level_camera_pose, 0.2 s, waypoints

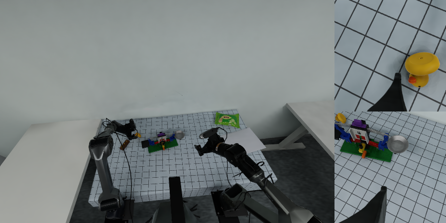R 178 659 351, -30 73 61, 89 -1 46, 91. L -290 919 579, 42 87 25, 43 5 -90, 68. Camera 984, -2 75 66, 100 3 0
R545665338470573561589499546091 L427730395542587525543505410068

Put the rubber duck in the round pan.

R545665338470573561589499545092 L428729394545584530553502415068
